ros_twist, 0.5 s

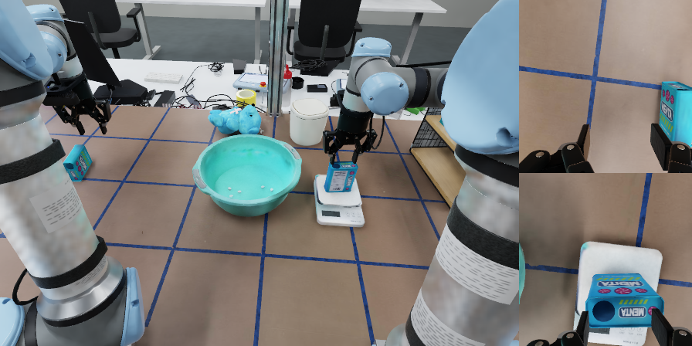R 546 -216 147, -1 0 -100, 14 -99 0, 62. L 571 518 184, 0 0 -100, -14 99 0, 61. Camera -111 -18 674, 74 5 -67, 7 -100 1

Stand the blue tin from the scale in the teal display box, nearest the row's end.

right_twist: {linear: {x: 0.000, y: -0.001, z: 0.001}, angular: {x: 0.00, y: 0.00, z: 0.00}}
right_gripper: {position: 0.088}
left_twist: {linear: {x: 0.000, y: 0.000, z: 0.000}, angular: {x: 0.00, y: 0.00, z: 0.00}}
left_gripper: {position: 0.061}
